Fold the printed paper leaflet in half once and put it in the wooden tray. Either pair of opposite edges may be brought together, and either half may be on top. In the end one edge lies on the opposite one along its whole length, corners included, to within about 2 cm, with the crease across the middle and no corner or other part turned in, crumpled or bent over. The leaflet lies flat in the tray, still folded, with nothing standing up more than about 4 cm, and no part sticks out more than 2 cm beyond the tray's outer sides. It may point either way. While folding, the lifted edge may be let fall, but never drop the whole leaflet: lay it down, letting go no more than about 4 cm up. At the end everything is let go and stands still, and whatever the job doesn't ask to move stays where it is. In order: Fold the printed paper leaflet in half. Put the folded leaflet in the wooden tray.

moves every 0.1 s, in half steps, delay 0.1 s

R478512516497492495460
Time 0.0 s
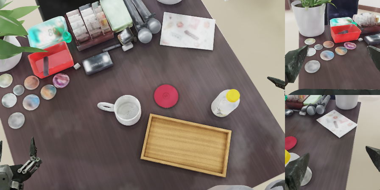C573 R601705336439555557569501573089e657671204 L413709284489529595599497512088e461717136

R456524532495486490460
R457524528495486490460e533452567
R457526528495486490472e530442570
R456534534494486487484
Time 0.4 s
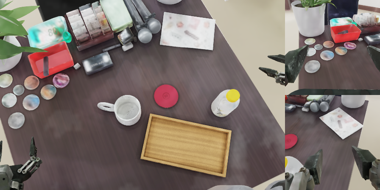C573 R594709341438560551563499578044e661667215 L413709284489529595599497512088e461717136

R446532537494482487493
R447534535492482487500e517460604
R448536538494482487500e510458608
R448536538494482487500
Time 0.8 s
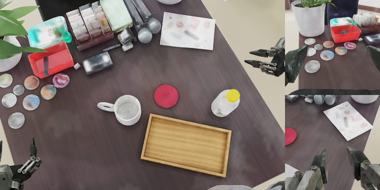C573 R583715349438567541553498585033e665659234 L413709284489529595599497512088e461717136

R450536539494484486500
R449536540494484486500
R448536538494482487500
R450536539494482487500
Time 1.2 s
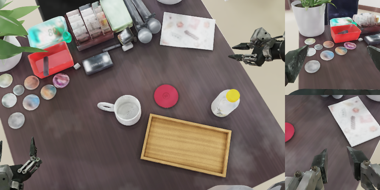C573 R573722356440575530542497591033e664656255 L413709284489529595599497512088e461717136

R450538539494484487500
R450540537494484487500
R451544535494484487500
R453546535494484487500
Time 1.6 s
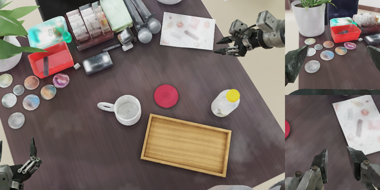C573 R563730364444581520531498595033e658655275 L413709284489529595599497512088e461717136

R453546535494484487500
R455548536494484487500
R456548534494484487500
R461544530494486487500
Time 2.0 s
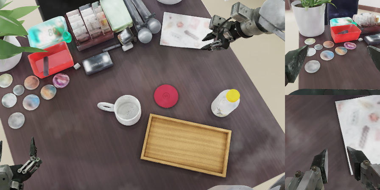C573 R554738371450586510519500598033e648656292 L413709284489529595599497512088e461717136

R474532521496490492500
R480528517497494497500
R487528515e472490527
R486526512499498497500e473488525
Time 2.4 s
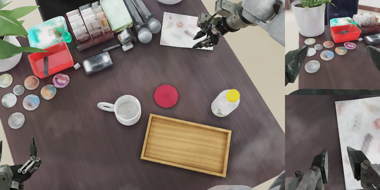C573 R548745375453588504513502599033e639656302 L413709284489529595599497512088e461717136

R492518512
R488512511
R491512508501498498500
R494514504
